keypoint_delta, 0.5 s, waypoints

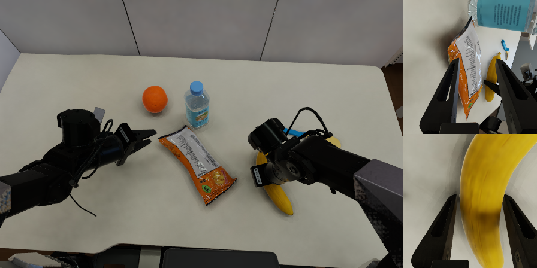R 169 652 189, -4 99 16, 97 0 24, 49. L -129 572 262, 67 53 52, 48 -84 23, 39. Camera 665, 0 90 43, 100 0 0

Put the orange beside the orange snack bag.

R500459498487501498513501504 L508487538512512494433539514
